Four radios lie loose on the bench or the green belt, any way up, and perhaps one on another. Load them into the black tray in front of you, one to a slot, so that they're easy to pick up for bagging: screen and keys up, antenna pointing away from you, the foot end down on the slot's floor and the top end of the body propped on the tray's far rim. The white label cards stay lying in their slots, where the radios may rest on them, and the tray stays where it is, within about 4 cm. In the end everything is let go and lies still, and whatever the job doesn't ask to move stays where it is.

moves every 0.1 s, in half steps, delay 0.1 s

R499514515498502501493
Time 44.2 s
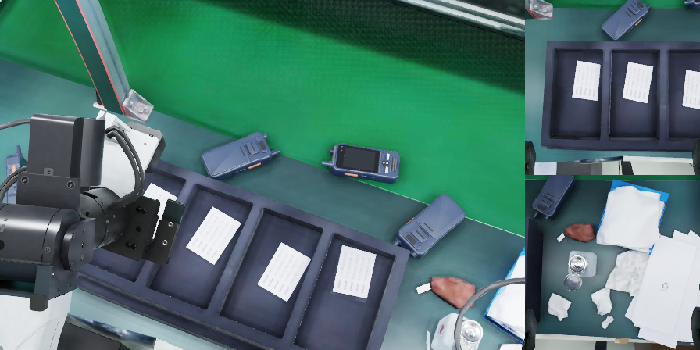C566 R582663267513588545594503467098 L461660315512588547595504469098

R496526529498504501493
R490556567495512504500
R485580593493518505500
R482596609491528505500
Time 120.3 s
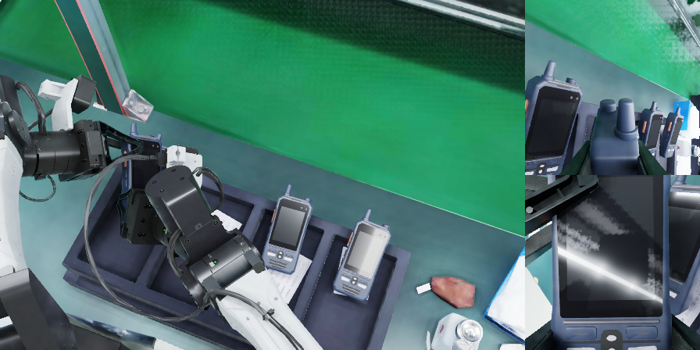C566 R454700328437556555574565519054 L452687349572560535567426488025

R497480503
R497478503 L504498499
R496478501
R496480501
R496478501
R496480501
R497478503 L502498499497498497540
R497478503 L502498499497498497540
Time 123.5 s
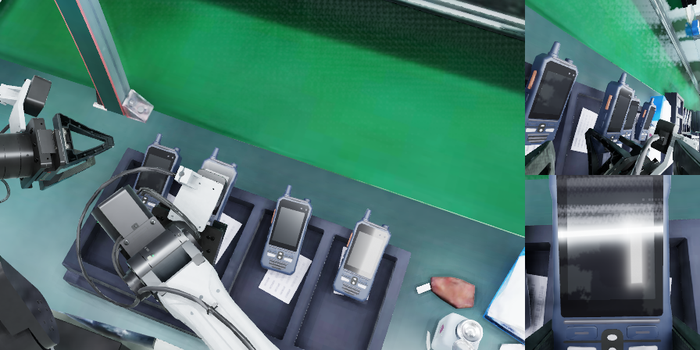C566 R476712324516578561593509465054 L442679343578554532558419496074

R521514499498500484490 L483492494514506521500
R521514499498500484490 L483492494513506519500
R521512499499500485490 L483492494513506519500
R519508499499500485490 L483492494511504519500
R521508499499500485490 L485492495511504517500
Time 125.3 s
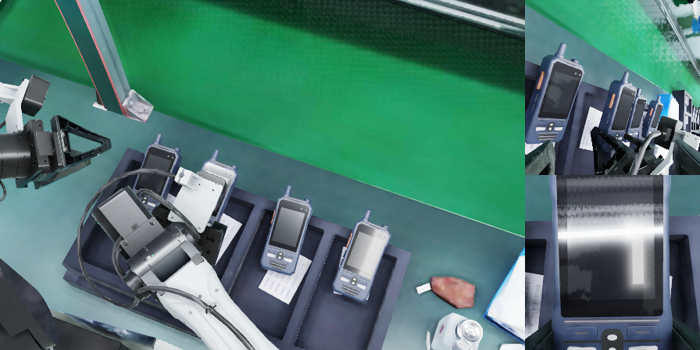C566 R476713324516578560593508465054 L440679343576557532562422493074

R519506499501500485490 L495490498506502506500
R519506499501500485490 L497494499
R521506499501500485490
R519506499500500487490
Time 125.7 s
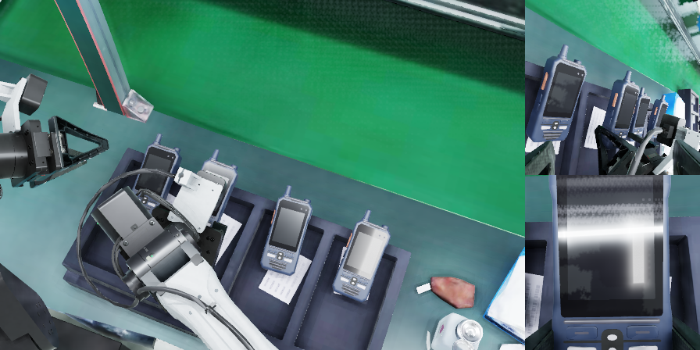C566 R477713324517577561593507465054 L440678343574558533564424490074

R515508499498500490490
R514508497497500491490
R512508498499500492490
R509506501499498492490
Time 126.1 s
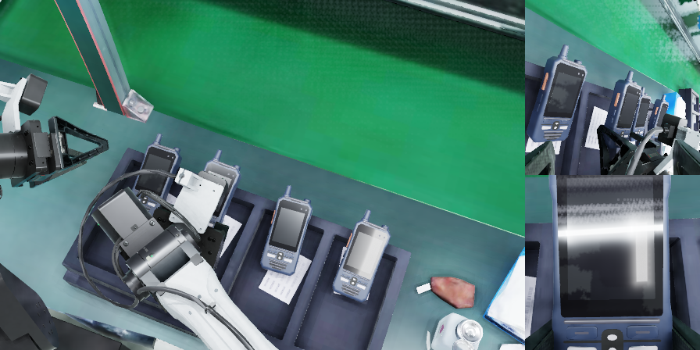C566 R478713324519577560593505464054 L440678343574558533564424490074

R509504501500498494490
R509504501500498494490
R509504501500498494490
R509504501500500494490
R509504501500500494490
R509504501500500494490
R509504501500498494490
R509502501500498494490
R509504501
R507504502
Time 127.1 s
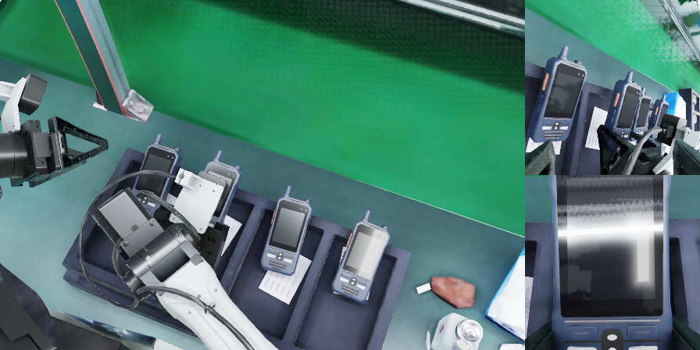C566 R478713324520577561593504465054 L440678343574558533564424489074

R510512503
R512520504
R518536502
R526554497494500494490
R528552494493500492490
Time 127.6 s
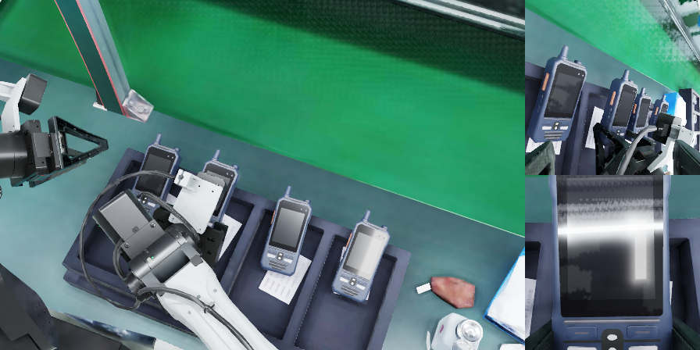C566 R477716325519577562594505465054 L440678343574558533564424489074

R525540497494500496490
R520534497
R520530497494500496490
R516520498
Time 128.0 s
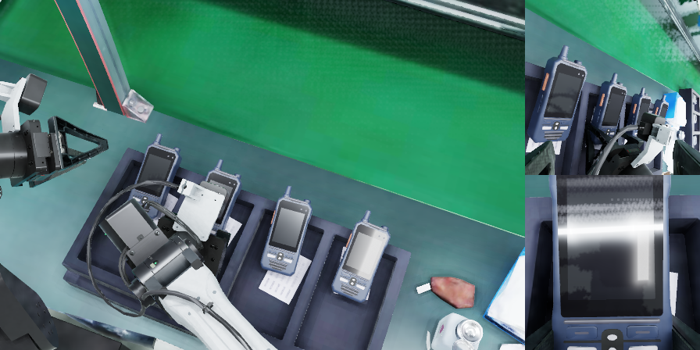C566 R478722324520577561594503465054 L440678343574558533564424489074

R514512503497500499490
R514512503
R515512501
R516514498
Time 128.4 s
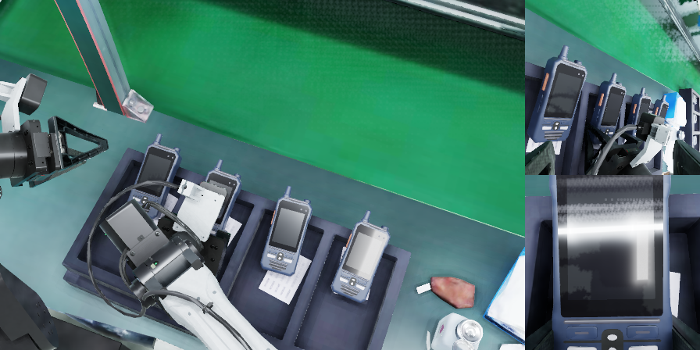C566 R478722324519577561594504465054 L440678343574558533564424489074

R516514498
R516514498
R517514500
R516514498
R516512498
R516512498
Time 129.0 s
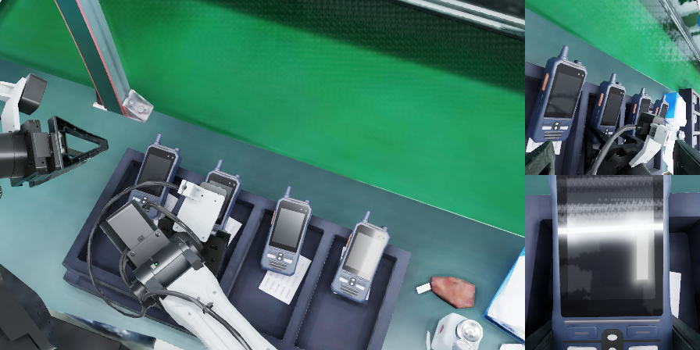C566 R478722324519577561594504466054 L440678343574558533564424489074

R516512498
R516512498
R516512498
R516510498
R515510499
R515510499
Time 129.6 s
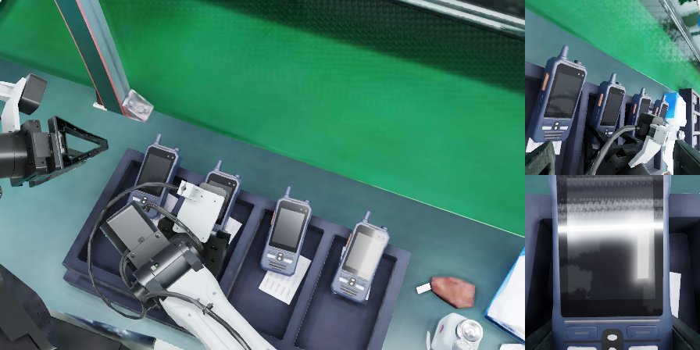C566 R478723324519576562594503466054 L440678343574558533564424489074

R515510499
R515510499
R515510499
R515510499
R515510499
R513510500
R512510498
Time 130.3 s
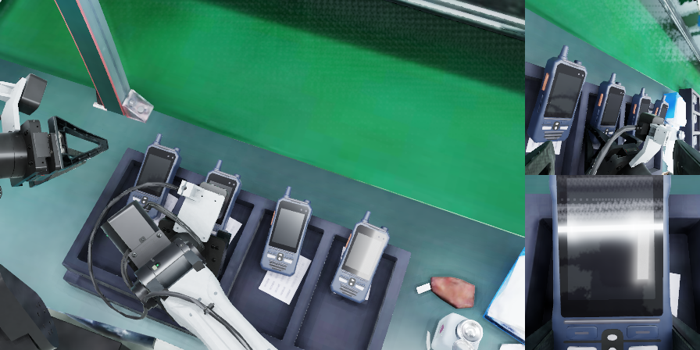C566 R478722324519576562594503467054 L440678343574558533564424489074

R513510500
R513510500
R513510500
R511510500
R511510500
R511510500
R511510500
R511510500
R510510498497504499517
R511510500497504499517
R509508501497504499514
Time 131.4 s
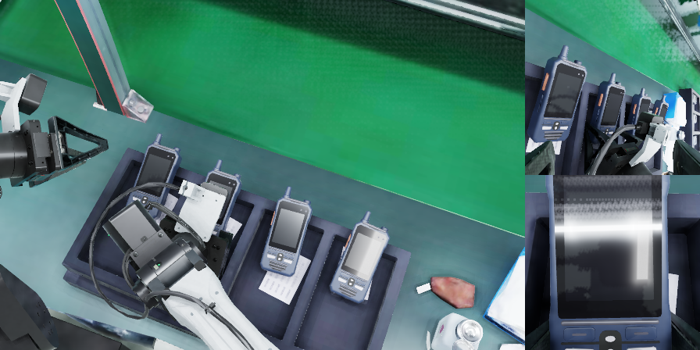C566 R479723324519577561594503467063 L440678343574558533564424489074

R501506497
R501506497
R501506497
R501494497
R501482497
R499440498
R498398501
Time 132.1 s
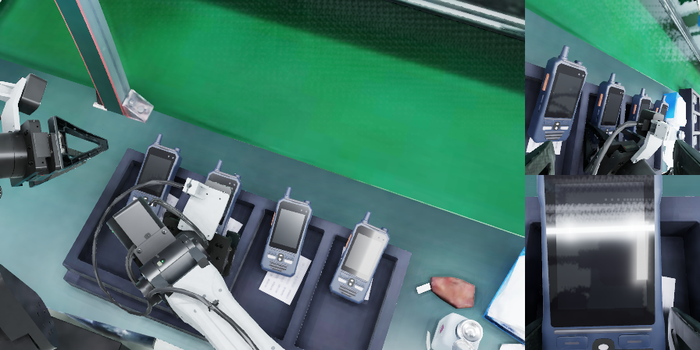C566 R480722324519579559594502466070 L440678343574558533564424489074

R507364502503504501500
R511350500501504504500
R537358484500502506500
R550376467500500511500
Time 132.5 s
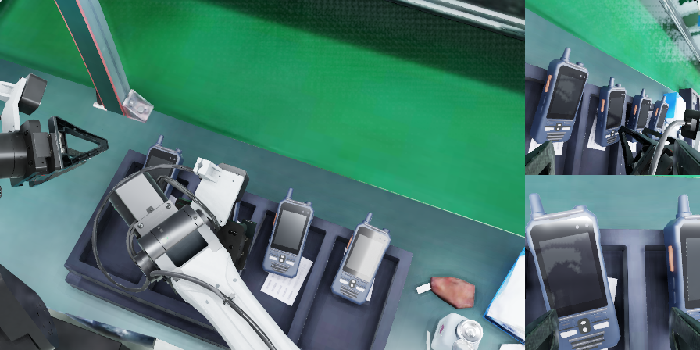C566 R488704321526582550593493463070 L440678343574558533564424489074

R571392442493498511500
R584382431495496515500
R590384427499492515500
R593398423499490515500
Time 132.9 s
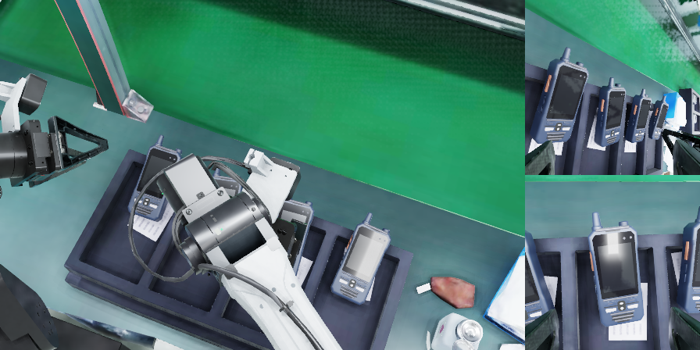C566 R505691312526587542591492459070 L440678343574558533564424489074

R595416421498488513500
R593426423500486513500
R596432425502484510500
R597434427503484509500
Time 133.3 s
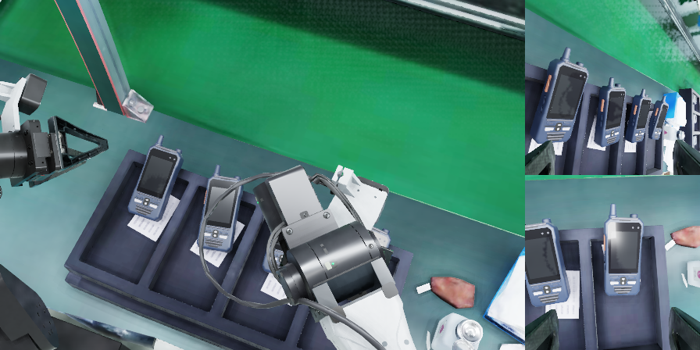C566 R527679299523590538591495458070 L440678343574558533564424489074

R597438428505482509500
R599444426507480508500
R599448426508480505500
R597450428508478505500
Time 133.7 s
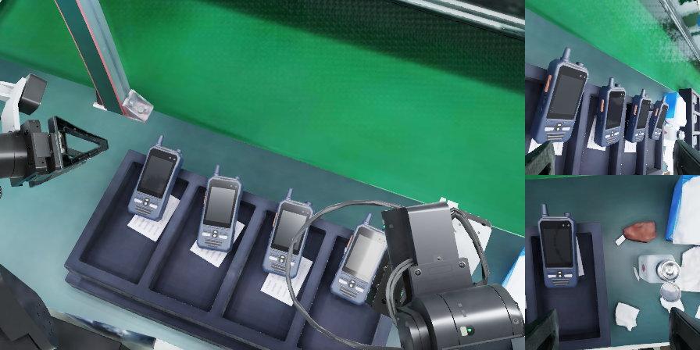C566 R550672286520590538590499457070 L440678343574558533564424489074

R597454433510476503500
R595460434509472501500
R579466443509470501500
R566468453508468499500
